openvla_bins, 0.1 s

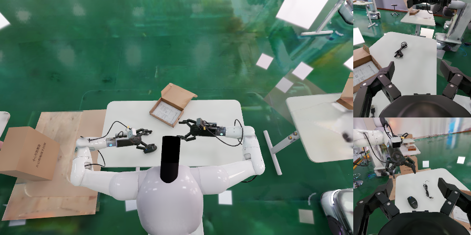R 4 75 1200, -98 -4 17, 13 -83 55, 95. L -153 135 1266, 94 -7 34, 25 82 -52, 95. Camera 1479, -1 -45 -89

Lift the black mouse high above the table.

128 128 128 128 128 128 255 120 133 136 127 122 130 255
